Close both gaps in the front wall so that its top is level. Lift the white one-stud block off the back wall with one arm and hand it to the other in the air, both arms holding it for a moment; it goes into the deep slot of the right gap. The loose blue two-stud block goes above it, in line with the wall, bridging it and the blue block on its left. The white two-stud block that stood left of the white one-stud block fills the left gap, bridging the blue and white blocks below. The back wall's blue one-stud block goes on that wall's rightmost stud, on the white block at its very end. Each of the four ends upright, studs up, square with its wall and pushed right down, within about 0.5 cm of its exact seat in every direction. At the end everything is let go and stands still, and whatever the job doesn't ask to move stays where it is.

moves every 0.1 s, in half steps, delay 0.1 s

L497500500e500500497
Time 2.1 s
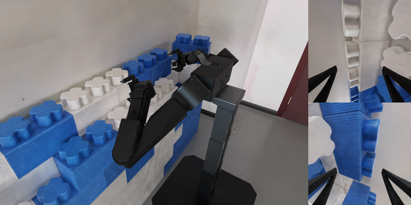C534 R528637582425539554470408525099e623646597 L460635485428536559530593480100e471647388

L494500495501498502500e506498491
L483500487e510494480
L469498478502492503500e518488467
L453500465501486504500e523480456
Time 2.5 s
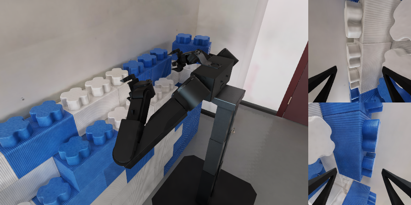C534 R528637582425539554470408525099e623646597 L459634485428533561529594483100e472647387

L445498461501488504500e528476450
L437494454500488507500e532470445
L432488448501486512500e534460441
L430482444499488516500e535450440
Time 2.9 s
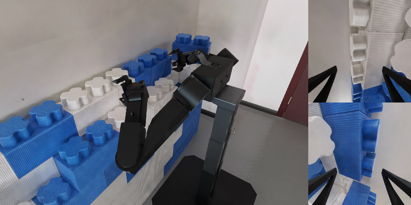C534 R528637582425539554470408525099e623646597 L449631479423527558525596488100e477642377

L431476442494492519500e535442443
L429466440492492523500e535434445
L433456445489496525500e532424452
L440450455484502529500e527414458
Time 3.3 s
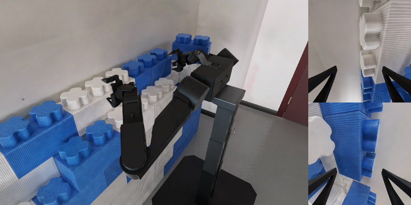C534 R528637582425539554470408525099e623646597 L437624470419515557509599488100e484631367

L446442463479508532500e525406467
L455440476473514532500e520402476
L463438490470516534500e513398488
L472438506466522535500e504394499
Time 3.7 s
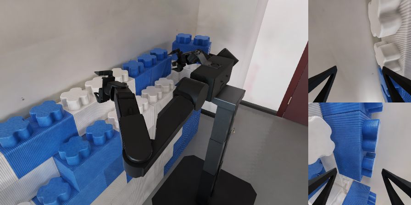C534 R528637582425539554470408525099e623646597 L429611466424504565483595475100e488613361

L483448525459528532500e498394511
L490458541455532533500e489396525
L503464555453536531500e481400536
L509482563450536526500e475406548
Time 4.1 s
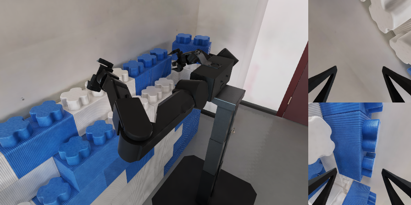C534 R528637582425539554470408525099e623646597 L429600473441508581452577458100e488594363

L514498571448538523500e468416558
L518508576446540521500e464426566
L521516576448540520500e458436572
L523526572450538519500e458446575
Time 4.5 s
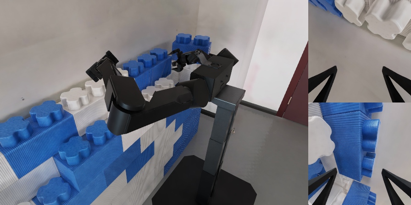C534 R528637582425539554470408525099e623646597 L434600487465533588427549452100e482578374

L522536568450536516500e456456579
L524540564452534515500e457468580
L522540561456530514500e457478580
L523540555461528511500e459486577
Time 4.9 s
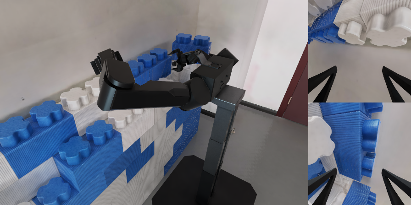C534 R528637582425539554470408525099e623646597 L440607499482561577411522461100e474570388

L521540549463526510500e464492573
L516538543467524509500e466498566
L515532538474520509500e472502560
L509528530479516508500e476504552
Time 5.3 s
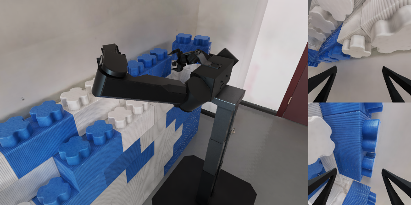C534 R528637582425539554470408525099e623646597 L445614507489578562404507475100e468568401

L510524525482514506500e480504541
L505520521488508504500e485504533
L503514515492506503500e489504523
L500510510e493504515
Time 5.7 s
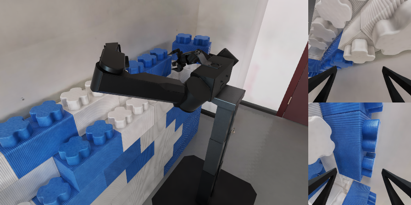C534 R528637582425539554470408525099e623646597 L447618510491584553402501482100e465568408

L499506508
L499508506
L499508506
L499508506
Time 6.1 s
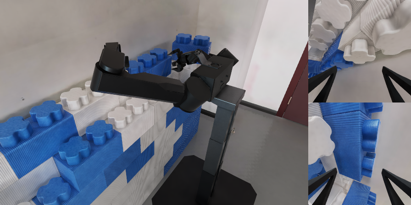C534 R528637582425539554470408525099e623646597 L447618511491584553402500483100e464568408

L501506504
hold
hold
hold
L497522517500500500487
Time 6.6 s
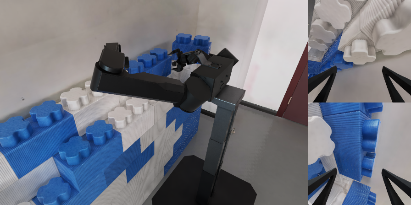C534 R528637582425539554470408525099e623646597 L447619511491585552401500483100e464569410

L495542531500500500487
L497564534498500497478
L495568534498500497485
L494554522497498500493
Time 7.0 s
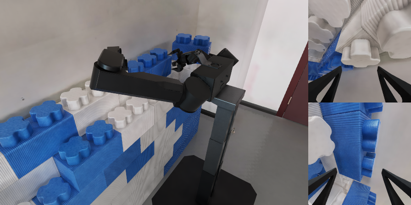C534 R528637582425539554470408525099e623646597 L447626518491584554401500484074e461571415

L494552512
L497550507
L498556504
L500554503
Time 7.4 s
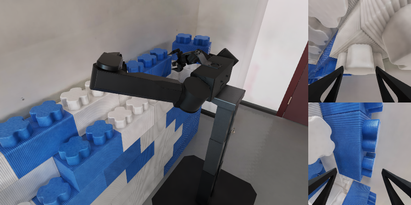C534 R528637582425539554470408525099e623646597 L446635522491584554401500484070e458574421

L499532498
L498514497
L496506495
L496504495
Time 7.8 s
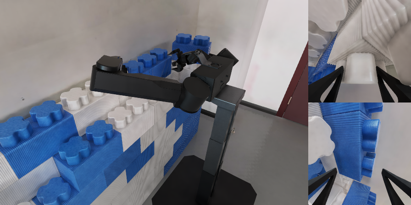C534 R528637582425539554470408525099e623646597 L446639522491584553401500484070e457576423

L496504495497500500469
L496504495499500498469
L498504497500498500483
L499504496499498498485
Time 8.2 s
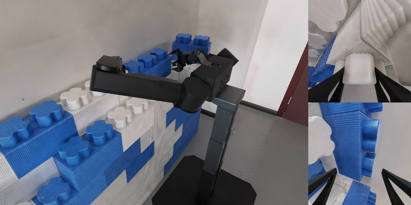C534 R528637582425539554470408525099e623646597 L445640522491584553401500483055e457576423

L502504496499500498485
L500502497500500500485
hold
L502502496
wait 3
L500476500
L500454500
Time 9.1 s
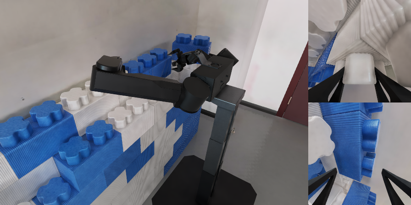C534 R528637582425539554470408525099e623646597 L445640522491584553401500483055e457575422

L500428503
L497410507
L496404508505500504490
L494404509505500504490
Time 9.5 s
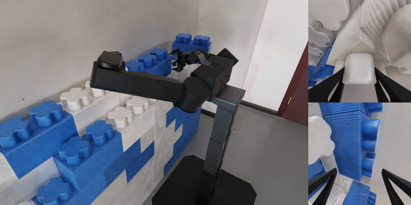C534 R528637582425539554470408525099e623646597 L446632520493586550401501483055e459572421

L495432511507500503490
L495458514508500504490
L495474511505500504490
L497476510505500504490
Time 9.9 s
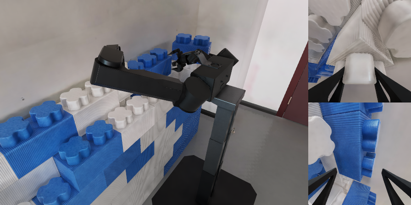C534 R528637582425539554470408525099e623646597 L446625520493586550401501483055e461569420

L498474511507500503490
L498476511
L499478508
L500484507
L502490506
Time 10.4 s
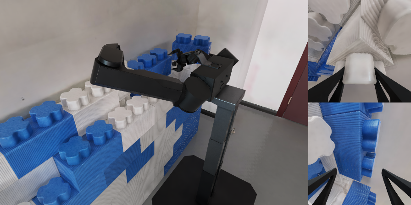C534 R528637582425539554470408525099e623646597 L445623521492585552401501483055e461569420

L502494503
hold
hold
hold
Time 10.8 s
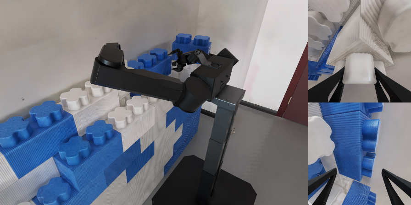C534 R528637582425539554470408525099e623646597 L445622521492585552401501483055e461568420

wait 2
R500494497504494499500 L506500495
R500488497509488499500 L513500491
R503476498516480498500 L523500484
R508462504525474497500e546438509 L535504477
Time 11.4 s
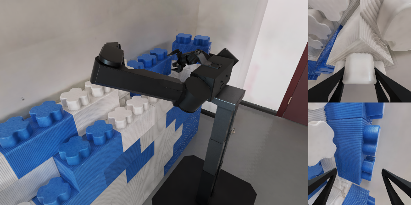C534 R527637579421539548467408520099e625645597 L445621521490585552402500482055e461568419

R512452506530470498500e551432505 L543506467
R512448503534466495500 L545506460
R510450497532466497500 L553508457498502497490
R509446499532466499500 L556508457
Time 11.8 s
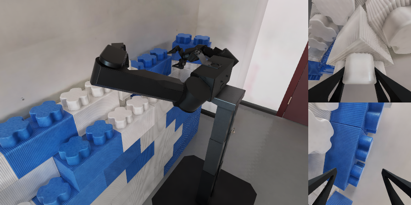C534 R527630577411534532462408492099e633635598 L452621517490585552402499482055e463567415

R508454494530464498500 L557508456
R505454494533466498500 L557508456
R502460486533464498500 L557508456
R500462480530464498500 L558508458
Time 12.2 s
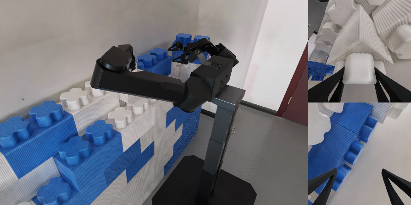C534 R527622575406531512467414461099e637630597 L462621510490585552402500482055e465567409

R499472478531464495500 L557508456
R496476478533462494500 L557508456498502497490
R494488475527462490500 L557506456
R489484481530466493500 L557506459497506500490
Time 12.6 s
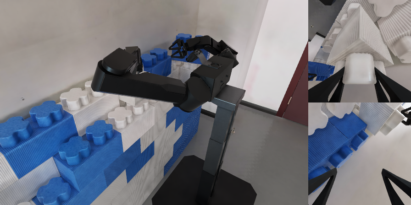C534 R527616568406533490482428434099e638624598 L471621504491585551402500482055e468566403

R485486483527466493493 L557508473499516498490
R484486477525464494493 L555508490499524498490
R479486478525464494494 L540508503499528498490
R476486470525462494500 L531510515498530497490
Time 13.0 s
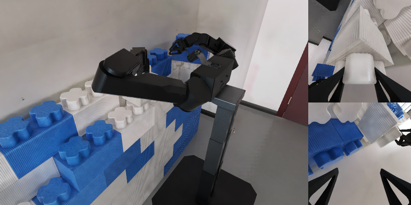C534 R525613563413543474499446416092e633620601 L481621501496585552400499494055e469566401

R474484472525462494500 L520512520498526497490
R474486472525462494500 L513514528496526498490
R473484473525462497494 L511510529498526497490
R474486472524460495494 L512510531498526497490
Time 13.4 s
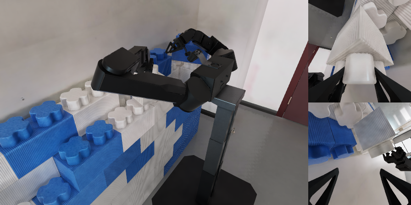C534 R522611556426554460524465409089e621619605 L488621505508585551402499517055e467566405

R473484473525462494494 L511512529498526497490
R471482474525462494500 L512512531498526497490
R473482470526462496500e427452508 L509510530498524497490
R470484472526464496500e432440505 L511510529498524497490
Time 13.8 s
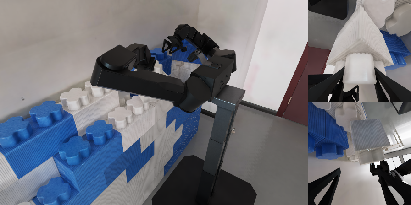C534 R518608549442566452550482415082e605616607 L492620510519585548407499538055e464566412

R474486474529464492494 L510512527499522498490
R472486468526462491494 L506512525497520500490
R473486470523464494495e434440491 L505512521496516498490
R477484475519470496500e452430488 L503510518498512497490
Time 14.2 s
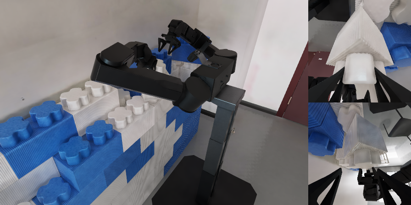C534 R515606543459578453572496431076e591607607 L495620515527586544415499553055e462566419

R483488490515482494500 L501512512498508497490
R486494488508486494500 L500514510498506497490
R491498491503492498500e491470494 L499512506
R496496495e502472496 L497514502
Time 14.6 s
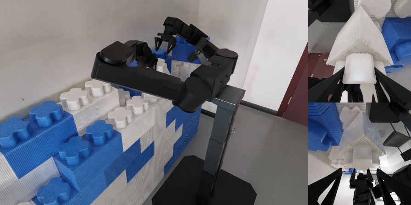C534 R512605540467583456581501441075e584598606 L496620517530586542419499559055e462566423

R501498504 L497512502
L496514501
L497514500
L500510500
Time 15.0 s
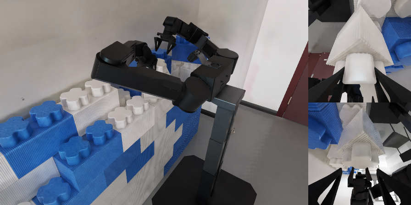C534 R512604539468584456582501442075e584595605 L496621517531585542419500559055e461567423

L500504500
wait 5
R496518491499502498500
R492534479
R494552475500500497495e498484497
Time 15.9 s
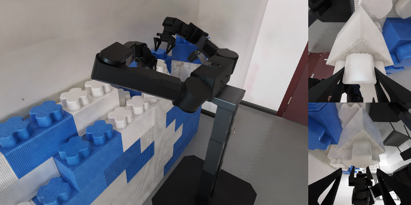C534 R511605539467583455580500440075e584595605 L496622517531586541419501559055e461567424

R499558468501498494495e499478496
R503546483506500495500
R503530488
R502530489e503486498
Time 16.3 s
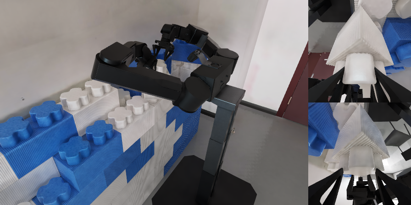C534 R509614535468584455580497439071e583593605 L496622517531586541419501559055e461567424

R503530490e505482496
R506520498
R504512495
R503516493
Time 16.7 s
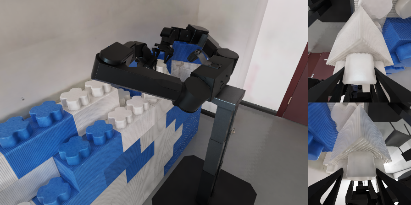C534 R509618534469584455580497439071e584592604 L496622517531586541419501559055e461567424

R504520492e502490499
R504522492e502488499
R505516496
R504504495
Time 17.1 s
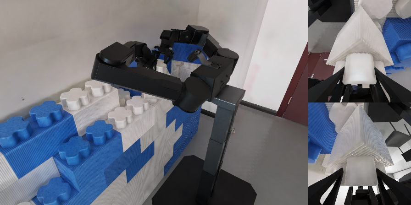C534 R508622534469584455579496439071e584591604 L496622517531586541419501559055e461567424

R504502495
R504502495
R504502495
R504502495502498503469
R503500498501498502469
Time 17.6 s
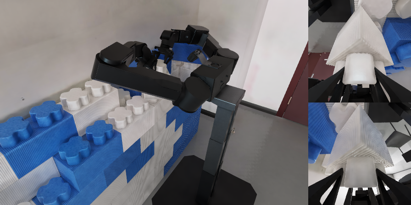C534 R509622533469584455580497440064e584591604 L496622517531586541419501559055e461567424

R502500499500500500483
R500500500500500500485
R500500500501500502485
R500500500500500500485
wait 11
L500500500500500500514
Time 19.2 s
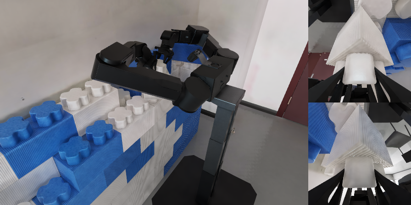C534 R509622533469584455580498440055e584591604 L496622517531586541419501559055e461567424

L500500500500500500513
L500500500500500500511
hold
hold
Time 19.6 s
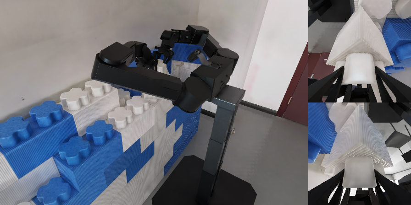C534 R509622533469584455580498440055e584591604 L496622517531586541419501559067e461567424

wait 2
R509498513500504500490 L494488492
R520498525501508502490 L489476485
R540498545501514502490 L471450474503492500500
R552498559501518502490 L457428462504488502500
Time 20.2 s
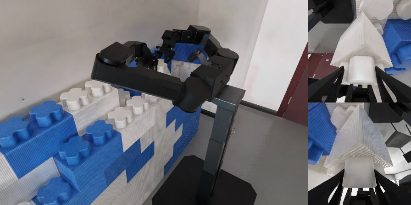C534 R511622537467584457578498437055e590591605 L496621515532587538420503560068e461567422

R566496574500522500490 L432434458508468504500
R574496575498524501490 L421458459510452503500
R573494580501526504490e633508483 L426482450506450501500
R575492579502524503490e629508473 L435498448503452500500
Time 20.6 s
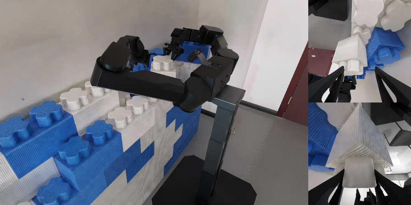C534 R524622553460584463566498425055e612594605 L482611509520585548408500538068e465567409

R573496578500526500490 L446504450501456502500
R572502579497526500490 L445502448501456502500
R571500582498528501490 L442500451502454503500
R569498586498532501490 L442500451502454503500
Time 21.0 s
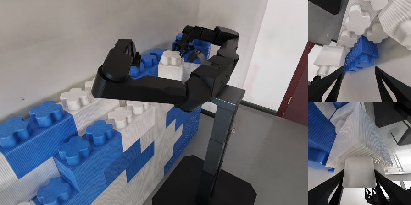C534 R540622569454584472552500415055e636597598 L468612501503585552400501503068e469569397

R568496591498534501490 L445502451502456503500
R568494591500536503490 L442502451502454503500
R568492591500538503490 L443500452501454502500
R570494593500538503490 L444500454502456503500
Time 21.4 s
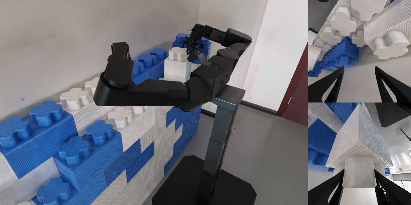C534 R554623586449584483531499405055e654601589 L454613492484585550405501468068e472571391

R568496594500538503490 L444500454502456503500
R571496594500538503490 L443502452503454500500
R559516578500544503490 L443500455502454503500
R549536564501552502490 L440498457502452503500
